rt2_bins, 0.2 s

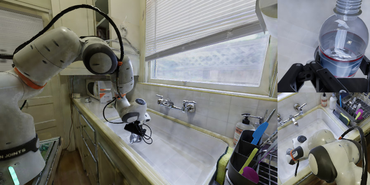R 575 189 73, 9 39 -92, -67 70 23, 62. Camera 240 -533 566, 44 88 -18, 90 -44 0

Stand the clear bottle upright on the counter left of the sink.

0 119 149 167 137 154 108 188
